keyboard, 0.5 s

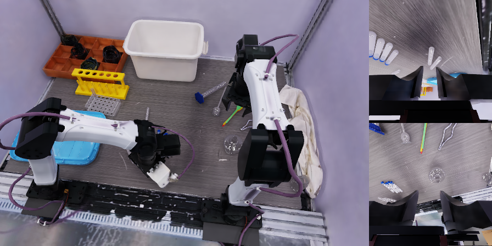R 173 623 446, 12 96 24, 89 0 -45, 51. L -159 779 343, -12 98 14, -69 2 -73, 29. Camera 828, 0 85 53, 100 0 0

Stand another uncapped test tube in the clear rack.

R> x1 L> d6 s2 i1 e2 j1
